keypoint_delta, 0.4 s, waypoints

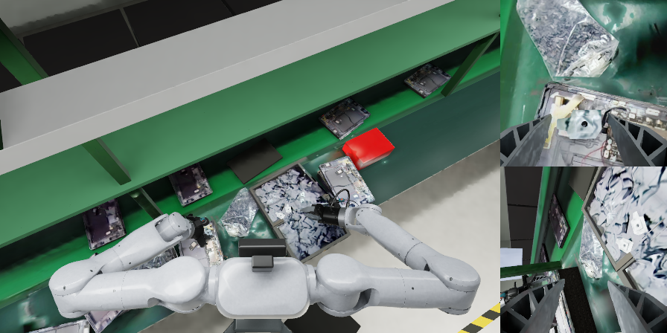R 205 1098 385, -79 54 29, 51 84 -17, 38. L -198 1176 331, 36 90 23, 51 2 -86, 52. Camera 1292, -1 88 48, 100 1 0

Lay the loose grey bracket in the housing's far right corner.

R500500500498496501502504499 L501495501500500496495499504
